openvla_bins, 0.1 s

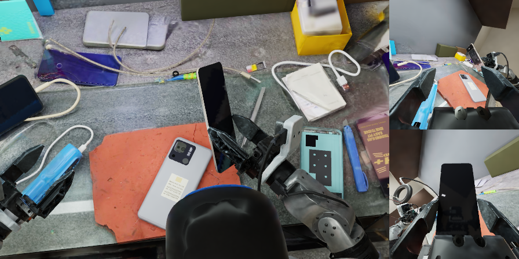R 50 -6 833, -71 -66 25, 52 -26 81, 72. L -216 51 788, 64 -73 24, 70 43 -57, 82. Camera 882, 0 -43 -90

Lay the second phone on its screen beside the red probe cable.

117 124 126 137 111 126 97 135 114 127 134 150 134 255
